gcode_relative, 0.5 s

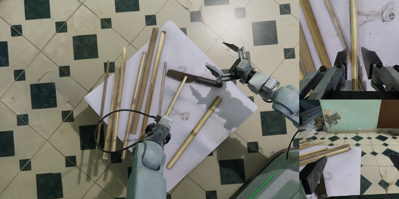R 539 -219 140, 95 13 -28, 14 -99 1, 101. L 490 89 42, 9 -33 -94, -96 -28 0, 22. Camera 555 93 1407, 3 -3 -100, -71 -70 0

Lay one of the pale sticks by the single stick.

T2 G91 G1 X-0.1 Y-11.0 Z-24.9 A0.0 B0.1 C0.6 S23.0
